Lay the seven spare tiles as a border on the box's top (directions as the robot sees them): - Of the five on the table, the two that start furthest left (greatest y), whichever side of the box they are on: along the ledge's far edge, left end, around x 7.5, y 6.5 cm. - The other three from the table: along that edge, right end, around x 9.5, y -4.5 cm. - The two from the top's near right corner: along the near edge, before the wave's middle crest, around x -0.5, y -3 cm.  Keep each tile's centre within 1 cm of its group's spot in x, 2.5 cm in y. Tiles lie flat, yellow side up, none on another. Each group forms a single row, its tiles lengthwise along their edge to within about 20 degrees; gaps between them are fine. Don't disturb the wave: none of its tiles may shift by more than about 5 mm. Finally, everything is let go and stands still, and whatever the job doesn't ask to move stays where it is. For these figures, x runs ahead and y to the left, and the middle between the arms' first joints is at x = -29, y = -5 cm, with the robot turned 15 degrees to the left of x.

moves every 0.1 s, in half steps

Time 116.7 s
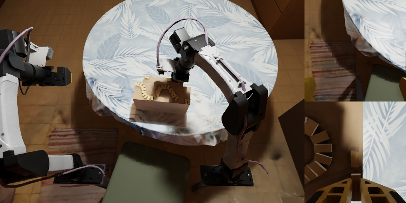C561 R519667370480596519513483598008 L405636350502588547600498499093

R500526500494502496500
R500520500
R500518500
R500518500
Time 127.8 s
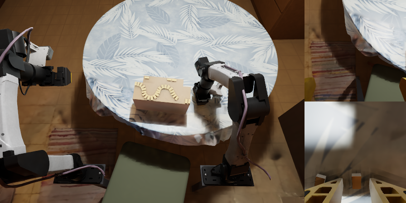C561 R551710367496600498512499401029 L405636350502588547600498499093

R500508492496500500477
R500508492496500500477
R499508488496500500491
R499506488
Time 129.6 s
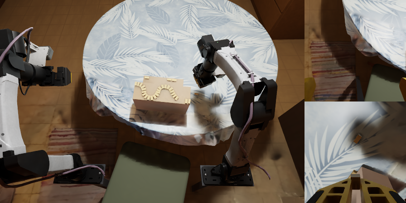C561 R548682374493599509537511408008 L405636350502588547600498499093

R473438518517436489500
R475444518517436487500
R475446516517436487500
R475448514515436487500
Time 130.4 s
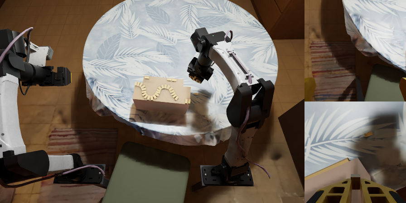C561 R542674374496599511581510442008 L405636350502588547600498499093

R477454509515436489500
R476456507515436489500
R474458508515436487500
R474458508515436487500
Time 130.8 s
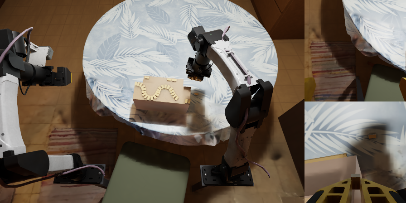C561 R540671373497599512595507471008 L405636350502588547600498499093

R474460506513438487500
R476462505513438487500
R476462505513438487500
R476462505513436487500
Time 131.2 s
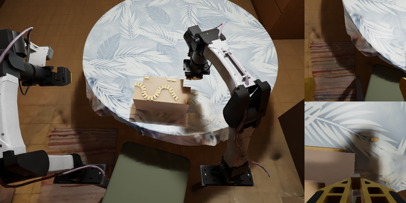C561 R537669372498599513600502498008 L405636350502588547600498499093

R476462505513436489500
R474464506513436489500
R474466504513438487500
R474466502511438487500
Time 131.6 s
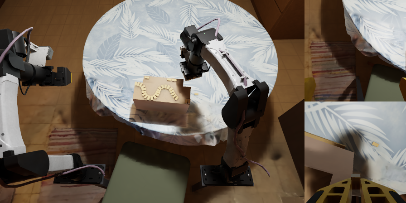C561 R535668372500599513596497526008 L405636350502588547600498499093

R474466502511438487500
R476466503511436489500
R474466504511436489500
R474466504511436489500
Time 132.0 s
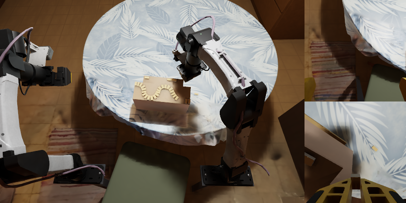C561 R533668371501599514585492552008 L405636350502588547600498499093

R472468504511436489500
R474470502511436487500
R474472500509438487500
R474472500509438487500
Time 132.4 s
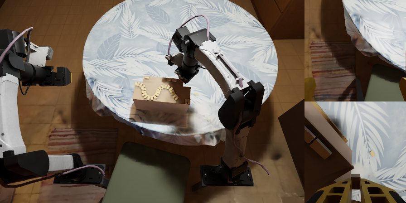C561 R531667370502599514569488571008 L405636350502588547600498499093

R474472502509438489500
R474472502509438489500
R474474502509436489500
R472476502507436488500
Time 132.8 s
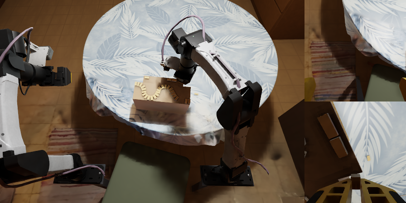C561 R529668369504599514543485589008 L405636350502588547600498499093

R472480502507440488500
R474484502505444490500
R478482503506452492500
R482478503508466496500
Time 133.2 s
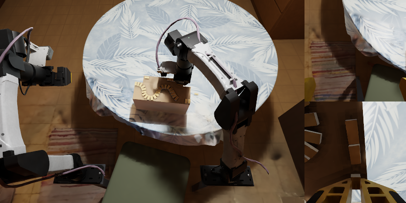C561 R527669369506599514521486597008 L405636350502588547600498499093

R484476505508478500500
R484472505508486502500
R484472505508490502500
R484472505508492502500
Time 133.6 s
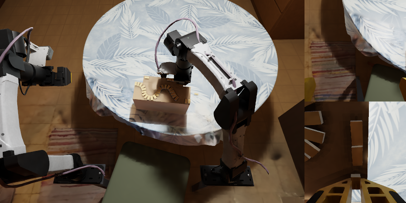C561 R526669369506599514516485598008 L405636350502588547600498499093

R486472505510492501500
R488478503508494502500
R494484500506496502500
R498484502
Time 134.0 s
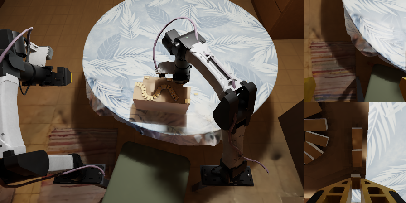C561 R525668369506599516513484598008 L405636350502588547600498499093

R498486502
R498486502
R500488500
R500492498
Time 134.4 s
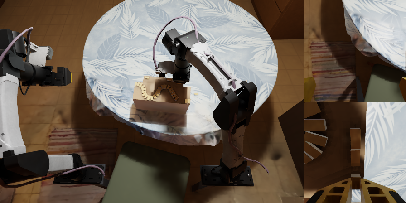C561 R525667369505598517513483598008 L405636350502588547600498499093

R500492498
R502494498
R502496498
hold
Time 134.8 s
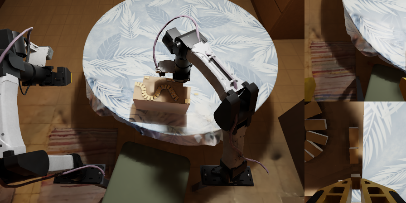C561 R525666369504598518513481597008 L405636350502588547600498499093

R502504498
R502504498
R502504498
R502504498
R502504498
R502504498
R502504498
R502504498
R500512498496500498500
R500516500
R500522500494500496500
R500526500492502496500
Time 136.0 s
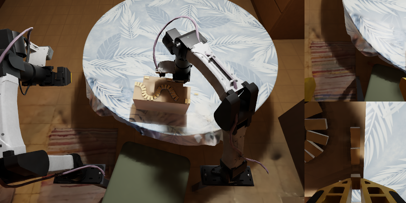C561 R525666369505598518513482597008 L405636350502588547600498499093

R498528502492502496500
R498534504492502494500
R498534504492502496500
R498532504492502494500
R498532502492502494500
R498532504492502496500
R498532504492500496500
R498532504492500496500
R498528502492502496500
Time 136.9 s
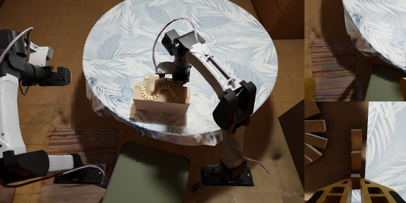C561 R525669369506599515513484598008 L405636350502588547600498499093

R500518502
R500506500
hold
hold
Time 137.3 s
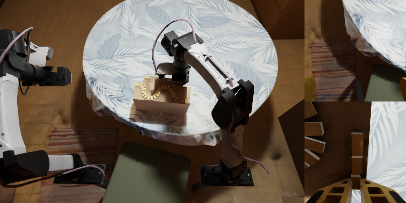C561 R525670369507599514513485598008 L405636350502588547600498499093

R500502500498500500510
R500502500500500500510
R500502502500502500507
R500502504
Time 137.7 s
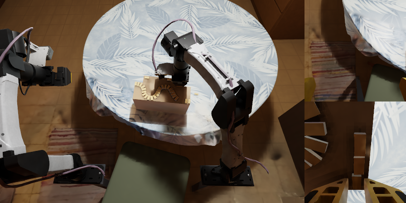C561 R525670369507599514513486598017 L405636350502588547600498499093

R502502504
hold
R502476500506500504505
R504450496512500507505
R506430492519500511500
R507408488525500515500
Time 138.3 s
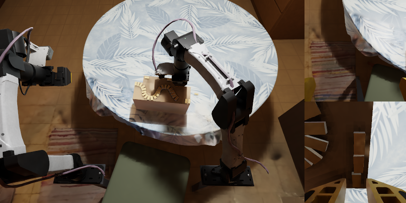C561 R525668369505599516513484598022 L405636350502588547600498499093

R530418502521502525500
R553444519514504531500
R570488530504504534508
R568516528498498532508
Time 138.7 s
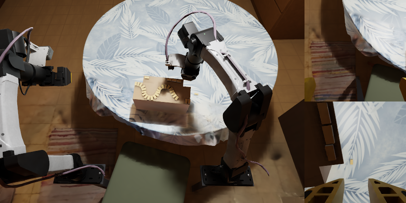C561 R534665375494597523522479595028 L405636350502588547600498499093

R551520519496492532500
R541518514500488534500
R537522516504488536500
R537526510502488534500
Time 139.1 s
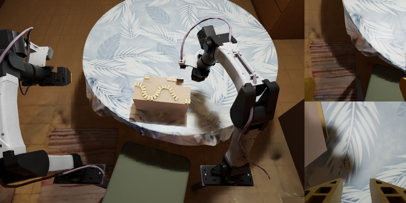C561 R543673380482596520526485595030 L405636350502588547600498499093

R532528506504488532500
R524536505504488530500
R520544499502488528500
R514552495502488526500
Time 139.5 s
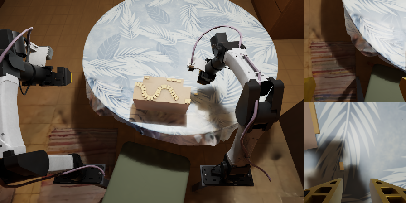C561 R550683382469593521527488595030 L405636350502588547600498499093

R508562492499488524500
R501568486495488520500
R497548486495490516500
R493536484497490514500
